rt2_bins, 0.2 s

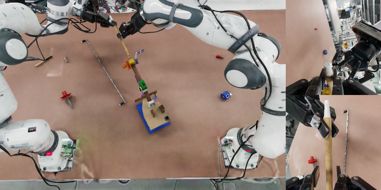R 541 131 279, -14 72 -68, 47 -56 -69, 34. L 612 175 290, -31 -93 -19, -23 -12 97, 15. Camera -85 18 1042, 34 0 -94, -1 -100 -1

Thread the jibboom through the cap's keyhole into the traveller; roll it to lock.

0 124 102 151 134 135 141 154 128 128 128 128 128 128 255
